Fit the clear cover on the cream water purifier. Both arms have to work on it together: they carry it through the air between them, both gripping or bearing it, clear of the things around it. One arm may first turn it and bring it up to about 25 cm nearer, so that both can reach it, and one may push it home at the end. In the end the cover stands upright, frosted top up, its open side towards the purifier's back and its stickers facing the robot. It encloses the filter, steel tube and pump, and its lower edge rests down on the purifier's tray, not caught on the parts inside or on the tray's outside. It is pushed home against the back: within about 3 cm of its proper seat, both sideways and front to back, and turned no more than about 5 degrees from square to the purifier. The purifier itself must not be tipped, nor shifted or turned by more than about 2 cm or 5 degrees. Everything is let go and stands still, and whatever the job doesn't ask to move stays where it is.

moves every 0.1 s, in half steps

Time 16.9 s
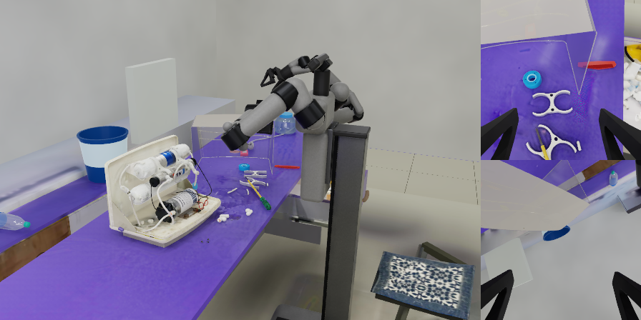C521 R532606753428563528439461431089e630634753 L527652737511556582599504484071e500626619

L561526553509488494494
L557532561510476492500e680768602
L563544574511474489492e674690598
L572546585510478487492e650618586
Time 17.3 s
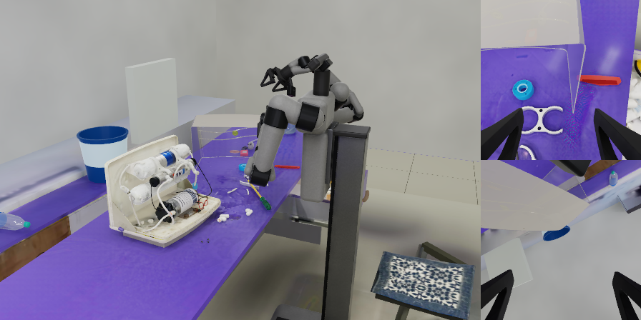C521 R532606753428563528439461431089e630634753 L537661749500551586600504498060e521663635

L549538573506488489488
L523524556504494494493
L504514537504496498495
L505510524e532514515
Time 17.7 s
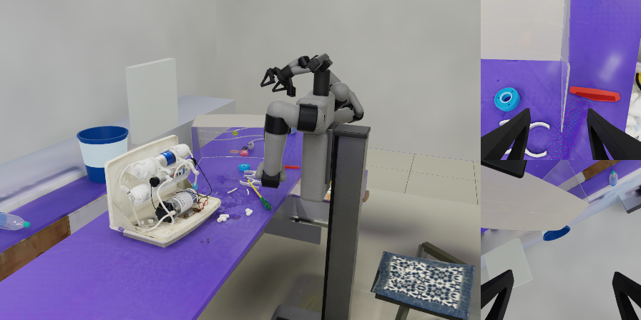C521 R532606753428563528439461431089e630634753 L541666759497549587600502503050e531668643

L505504511e529514508
L509502505
L507502501
L505500502
L504502500
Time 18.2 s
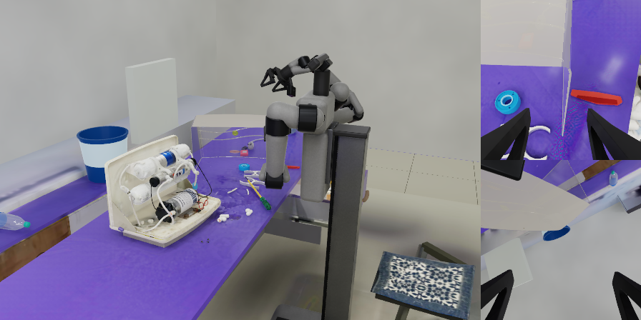C521 R532606753428563528439461431089e630634753 L541666760497549587600501503050e534670644

L504502500
hold
hold
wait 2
L501506513500500500493
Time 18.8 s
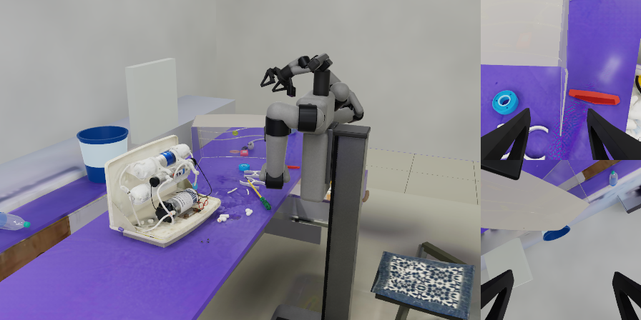C521 R532606753428563528439461431089e630634753 L542667760498549587600501502049e535670645

L502512525500502500493
L501516540500500500487
L499514550503500501491e529504534
L498514553503500501486e534506536
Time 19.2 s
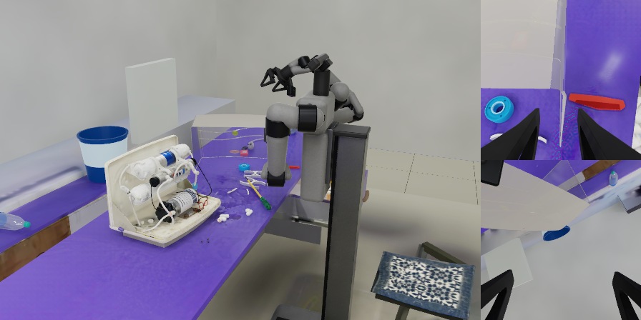C521 R532606753428563528439461431089e630634753 L542672768498550586600501501032e536670649

L503514549503500497491
L500508537504500498493
L495502526
L495498513503498501476e517504510
